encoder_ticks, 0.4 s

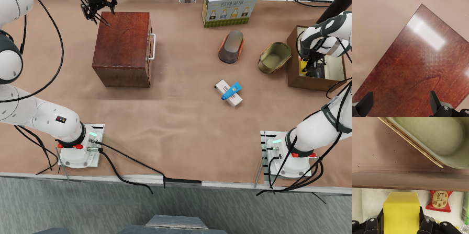R joints 22 10 -36 -144 11 152 -107, 441 -656 71, -1 -1 -100, 99 -11 -1, 51. L joints -16 -8 0 -120 -2 110 -54, 488 382 331, 0 0 -100, 63 -77 0, 88. Camera -248 27 1080, 34 2 -94, 4 -100 0
2299,2163,1636,409,2173,3775,827,51,1871,1957,2050,686,2028,3296,1432,88

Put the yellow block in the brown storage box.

2265,2209,1675,422,2249,3803,765,11,1871,1957,2050,686,2028,3296,1432,88
